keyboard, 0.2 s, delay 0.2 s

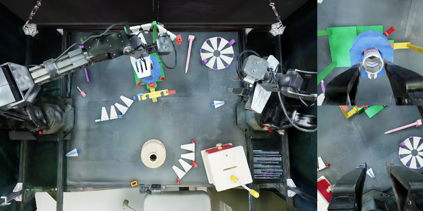R 245 556 117, -48 85 21, 39 -1 92, 30. L -30 682 225, 27 96 6, 21 1 -98, 36. Camera 857, 2 100 9, 100 -2 0

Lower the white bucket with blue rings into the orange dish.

L> x36
